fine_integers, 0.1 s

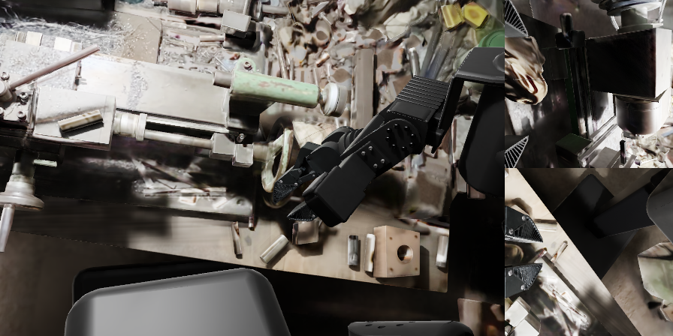R 226 -168 231, -27 31 -91, 75 66 0, 26. L 259 436 240, 74 -32 -59, -39 -92 1, 108. Camera 160 1 858, 18 -19 -97, -4 -98 18
22642,-16823,23132,-11230,-25017,-2494,2627,25912,43626,23958,25915,-5107,13150,10800

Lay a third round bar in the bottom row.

24136,-13125,26753,-12852,-24359,-2999,2625,25912,43626,23958,25915,-5107,13150,10800
